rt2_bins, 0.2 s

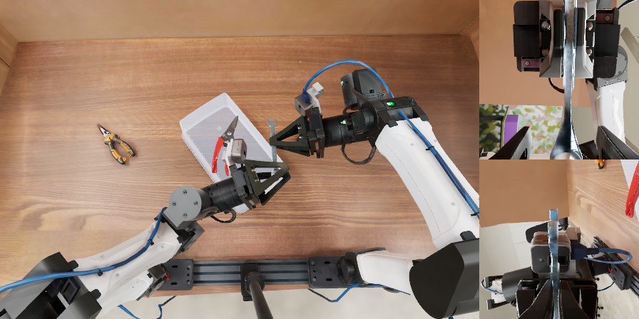R 263 -48 272, -7 97 -25, -9 -25 -96, 5. L 196 -56 280, 31 -93 19, 10 23 97, 47. Camera 62 30 788, 31 -1 -95, -2 -100 0

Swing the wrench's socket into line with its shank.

0 128 128 130 128 125 128 255 128 128 128 128 128 128 124
